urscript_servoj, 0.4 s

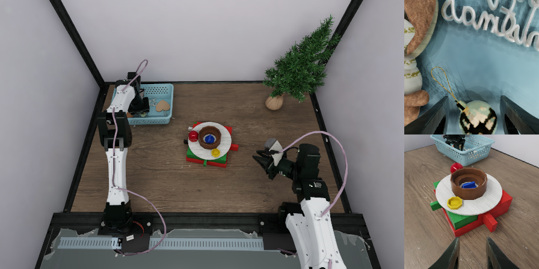R joints -4 31 26 -29 -48 -28, 206 -194 189, 60 70 -38, 76 -65 0, 24. L joints 1 149 133 -63 0 -10, 541 318 16, 18 1 -98, 19 -98 2, 44. Camera -168 -8 952, 52 2 -85, 0 -100 -2
servoj([-0.0760, 0.5348, 0.4503, -0.5111, -0.8398, -0.4817]) # right
rq_move(191) # right
servoj([0.0178, 2.6029, 2.3245, -1.1073, -0.0008, -0.1731]) # left
rq_move(134) # left

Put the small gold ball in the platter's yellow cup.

rq_move(190) # right
servoj([0.0189, 2.5977, 2.3219, -1.1279, 0.0014, -0.1627]) # left
rq_move(135) # left
